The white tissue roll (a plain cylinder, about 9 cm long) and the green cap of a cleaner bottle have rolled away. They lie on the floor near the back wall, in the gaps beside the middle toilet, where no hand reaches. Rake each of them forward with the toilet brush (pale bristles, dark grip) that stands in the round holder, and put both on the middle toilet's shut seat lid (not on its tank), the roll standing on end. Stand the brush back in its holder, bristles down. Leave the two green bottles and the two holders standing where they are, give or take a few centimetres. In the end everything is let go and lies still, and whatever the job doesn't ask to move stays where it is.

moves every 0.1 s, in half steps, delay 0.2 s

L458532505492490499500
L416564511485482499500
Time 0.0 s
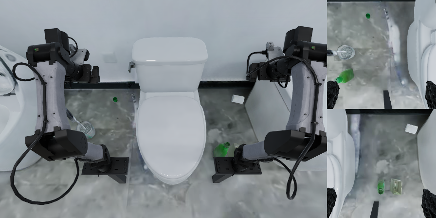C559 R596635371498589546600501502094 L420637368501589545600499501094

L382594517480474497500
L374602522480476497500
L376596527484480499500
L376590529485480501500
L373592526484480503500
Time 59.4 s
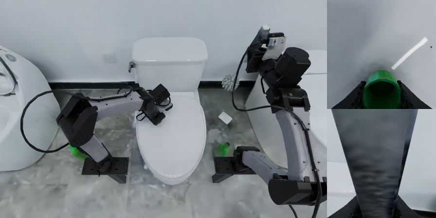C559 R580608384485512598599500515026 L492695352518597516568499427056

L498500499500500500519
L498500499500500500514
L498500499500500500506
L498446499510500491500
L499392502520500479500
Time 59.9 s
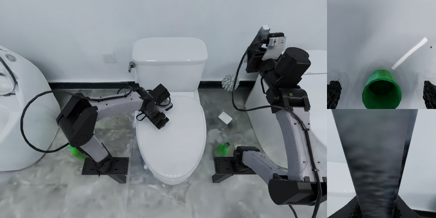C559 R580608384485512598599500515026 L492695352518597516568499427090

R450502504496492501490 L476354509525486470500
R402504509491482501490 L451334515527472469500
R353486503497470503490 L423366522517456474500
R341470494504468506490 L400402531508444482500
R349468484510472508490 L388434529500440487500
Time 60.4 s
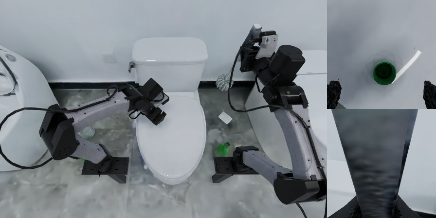C559 R561607384468514594595501532026 L486674355530590532577497436090

R351464478516474510490 L388444525498438489500
R350474476517474512490 L388442523498438487500
R346482475518472515490 L390440524501438485500
R345468470521470518490 L392436524501440484500
R347458466522468522490 L395436523503440484500
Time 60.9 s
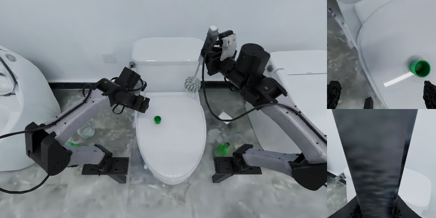C559 R525606376442511581581501558026 L464668362520589540596491473090

R342460463523464520490 L397436522503442484500
R337458457523460520490 L401436519504442482500
R335462456521460524490 L401436519502442482500
R335468456517460525490 L403438517502442482500
R338490466511466523490 L407442519500444481500
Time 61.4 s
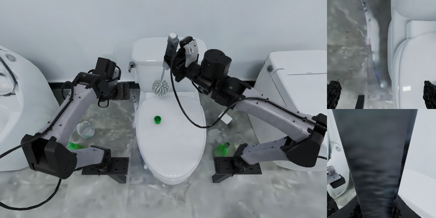C559 R495608370424504565565502576026 L443661368507588546598486511090

R341508475507470522490 L409452519498446480500
R349530490499476521490 L409456519498444480500
R355548499494480519490 L409454518498444480500
R363562504492484516490 L411452520500444481500
R369566506495486515490 L409450519500444481500
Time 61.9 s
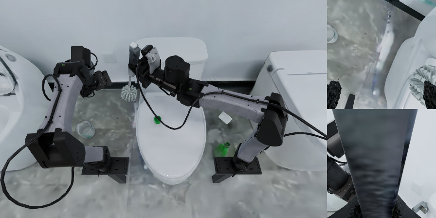C559 R462618368414501550550506586026 L422654374495589546585480548090

R382572504503486510490 L409452519500442481500
R392576505511488504490 L408454517500440481500
R413582506522490499490 L406456514500440481500
R424584506528492493490 L405458512500440483500
R441588511536494489490 L486470485493458477500
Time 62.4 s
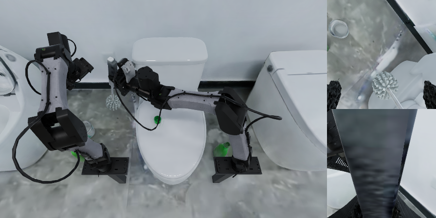C559 R439642373411505545545506589026 L400647381485590542556473579090

R450590517541496486490 L570484456489478471500
R457594515543496485490 L635494432482494466500
R458598513544496483490 L663490425483500463500
R459600515544496481490 L667488414484500461500
R460602518544496481490 L665492408483498458500
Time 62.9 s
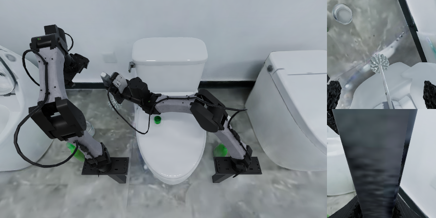C559 R431663376410509543542487590026 L410646379492594534544473586090

R471562505529496489490 L614494427486496468500
R482522492514496496490 L563492446491494478500
R491490489508496501490 L523492464494492485500
R493476489507496504490 L510490470495494490500
R496482492508498503490 L510488472499498491500
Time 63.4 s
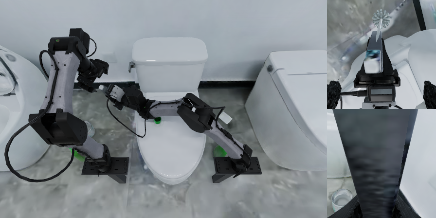C559 R426677378410513542538473589026 L429647372505596528540472587090

R496484492508498503490 L510486472498498493500
R496484492508498503490 L510488472498500493500
R498484495508498503490 L509486474498500493500
R496484492508498503490 L509486474498500493500
R496484492508498503490 L509486474498500493500
